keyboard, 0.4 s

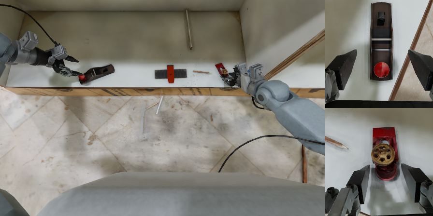R 321 802 399, -24 75 61, 93 0 36, 45. L -382 715 394, 49 85 21, 40 0 -92, 69. Camera 927, 0 96 27, 100 0 0

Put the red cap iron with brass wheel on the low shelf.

R> d13 r49 s33
